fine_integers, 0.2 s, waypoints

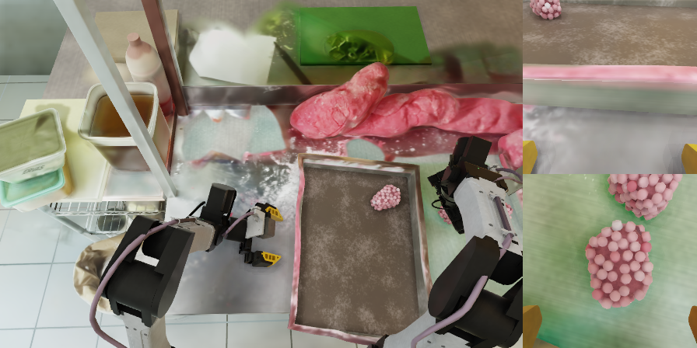R 356 -468 86, 12 -47 -87, -96 -26 1, 94. L 294 -30 25, -9 -93 -36, -100 9 2, 93. Camera 58 7 851, 45 0 -89, -1 -100 -1
35627,-46765,8591,22042,-16777,5600,9354,29367,-2986,2482,14040,-15078,9426,9321

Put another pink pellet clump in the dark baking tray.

35649,-47379,7576,22037,-16747,5527,9373,29368,-2987,2483,14043,-15068,9436,9368
